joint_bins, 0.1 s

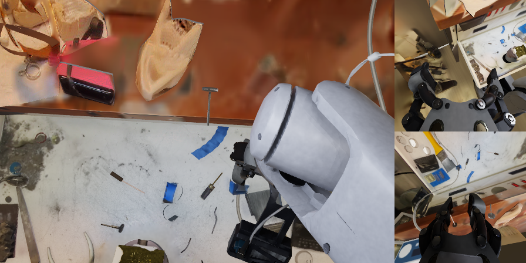R joints 59 -53 -56 -104 -105 -44 -47, 394 -193 316, -1 16 -99, 26 95 15, 36. L joints 122 -64 -163 -130 -2 -40 -81, 252 442 358, 74 -31 -60, -38 -92 0, 121. Camera 305 -179 998, 20 11 -97, 9 -99 -9

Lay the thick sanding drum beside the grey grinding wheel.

125 126 124 125 140 133 141 77 128 128 128 128 128 128 128 255
